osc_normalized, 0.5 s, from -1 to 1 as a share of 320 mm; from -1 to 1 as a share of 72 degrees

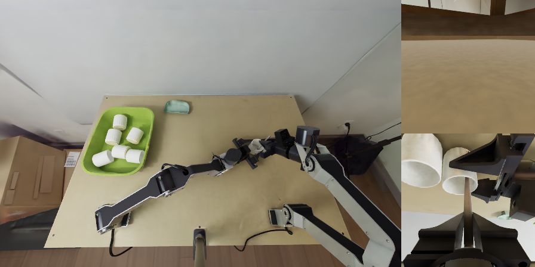R 297 -276 127, 60 37 -71, -46 89 7, 10. L 307 -284 46, 48 -87 -9, 88 48 0, 61. Camera 40 3 702, 46 -1 -89, -1 -100 1

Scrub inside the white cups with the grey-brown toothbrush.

[0.054, -0.042, 0.001, -0.089, -0.111, 0.000, 1.00, 0.000, 0.000, 0.000, 0.000, 0.000, 0.000, 0.54]
